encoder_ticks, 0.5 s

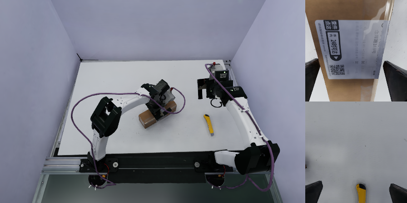R joints 7 73 70 -44 4 -2, 332 -279 212, 71 1 -70, 10 -99 9, 95. L joints -46 116 92 -50 5 12, 287 5 58, 15 -26 -96, -85 -53 1, 94. Camera -173 26 952, 52 -1 -86, -1 -100 1
2133,2873,2843,1549,2099,2023,95,1521,3367,3089,1474,2107,2187,94

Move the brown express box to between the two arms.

2133,2873,2843,1549,2099,2023,95,1542,3210,3121,1295,2114,2207,95
